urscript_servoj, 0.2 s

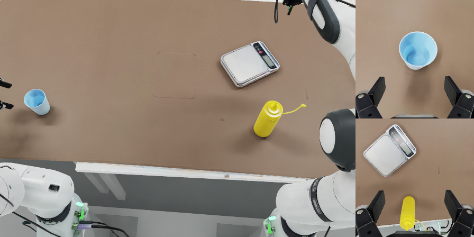R joints -1 -3 5 -95 -1 94 13, 555 -364 340, 4 -2 -100, -13 -99 2, 88. L joints -10 -22 52 -142 -17 111 118, 329 591 112, 15 -57 -80, -93 -35 7, 88. Camera -206 -21 1162, 42 2 -91, 6 -100 0
servoj([-0.0261, -0.0487, 0.0897, -1.6510, -0.0183, 1.6445, 0.2234]) # right
rq_move(0) # right
servoj([-0.1704, -0.3784, 0.9074, -2.4853, -0.3023, 1.9384, 2.0557]) # left
rq_move(0) # left

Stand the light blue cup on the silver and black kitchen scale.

servoj([-0.1741, -0.4271, 0.9356, -2.5355, -0.3423, 1.9651, 2.1376]) # left
